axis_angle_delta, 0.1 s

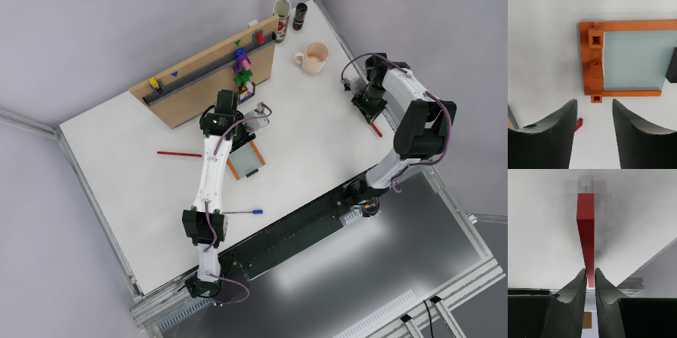R 216 -477 22, -20 -3 -98, 13 -99 1, 8. L 373 14 96, 0 -28 -96, -100 -1 0, 39. Camera 166 55 958, 10 -6 -99, -49 -87 1

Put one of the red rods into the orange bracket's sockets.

right position: -0.3 0.2 3.1; rotation: 0.66 0.75 -0.04 0.1; gripper: 0.0
left rotation: 0.60 0.80 0.01 0.1; gripper: 3.8
